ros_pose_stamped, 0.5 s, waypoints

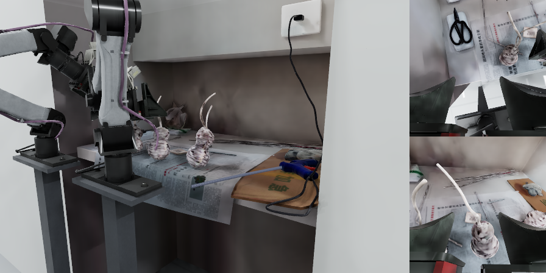R 244 -55 142, 96 -27 -4, -26 -94 20, 85. L 176 167 188, 79 -17 -59, -21 -98 0, 86. Camera -408 -727 258, 79 58 -20, 59 -81 0
right_pose: {position: {x: 0.2442, y: -0.0546, z: 0.1420}, orientation: {x: 0.720, y: -0.027, z: 0.673, w: 0.165}}
right_gripper: {position: 0.0853}
left_pose: {position: {x: 0.1764, y: 0.1673, z: 0.1876}, orientation: {x: 0.888, y: -0.095, z: 0.448, w: 0.046}}
left_gripper: {position: 0.0857}

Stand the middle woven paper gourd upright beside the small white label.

finished: true
